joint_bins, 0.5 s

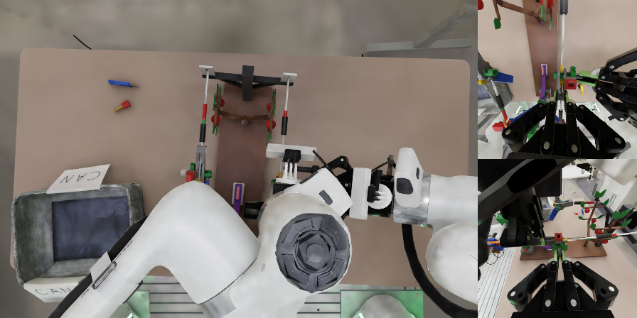R joints 72 -34 -49 -150 53 146 -103, 415 -120 206, 9 86 -50, 100 -9 3, 10. L joints -47 8 -4 -97 0 105 -43, 372 -71 219, -1 -1 -100, -10 -99 1, 17. Camera 455 -8 852, 2 2 -100, -1 -100 -2

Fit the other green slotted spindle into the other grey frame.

128 128 128 128 128 128 128 0 128 128 128 128 128 128 128 88
